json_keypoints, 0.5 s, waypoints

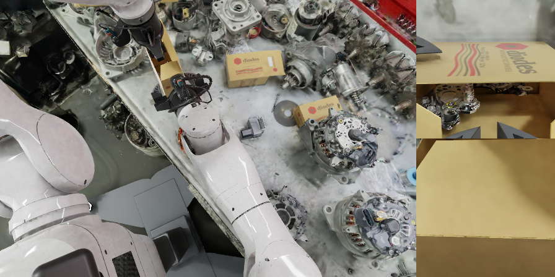R 259 411 75, -1 86 -50, 100 1 0, 80. L 251 467 153, 10 0 -99, 0 100 0, 20. Camera 193 39 762, 12 26 -96, 91 -42 0
{"right": {"points": [259.6, 307.0, 135.1, 208.9, 410.4, 74.7, 308.9, 410.9, 74.3]}, "left": {"points": [238.8, 467.0, 272.0, 251.3, 487.1, 152.7, 251.3, 447.3, 152.6]}}

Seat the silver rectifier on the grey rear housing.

{"right": {"points": [258.4, 312.0, 133.8, 235.3, 415.8, 73.6, 281.3, 415.8, 73.5]}, "left": {"points": [239.7, 461.5, 262.5, 251.9, 481.9, 143.1, 251.9, 441.2, 143.1]}}
